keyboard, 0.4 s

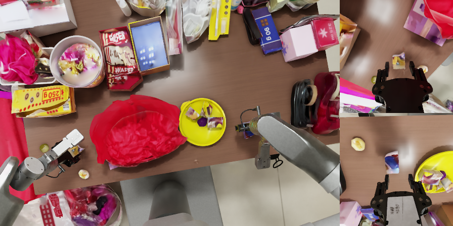R 273 1092 -6, 0 100 -1, -99 0 -17, 48. L -343 1094 -91, 19 97 18, 69 1 -73, 50. Camera 1175, 0 100 4, 100 0 0

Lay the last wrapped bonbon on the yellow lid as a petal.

R> d10 f1 s5 q2 z5
